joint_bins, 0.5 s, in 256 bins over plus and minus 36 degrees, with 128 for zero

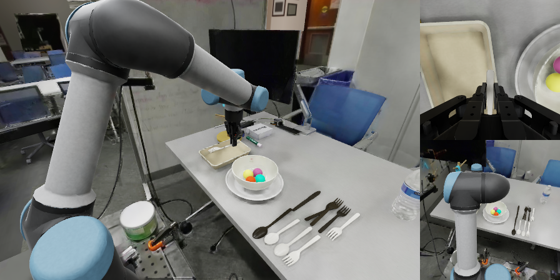R joints -164 -59 90 -120 -90 24, 592 306 113, -2 0 -100, -14 -99 0, 10. Camera 94 -324 575, 45 75 -49, 84 -54 -5

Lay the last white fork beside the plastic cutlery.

126 126 132 127 128 122 0
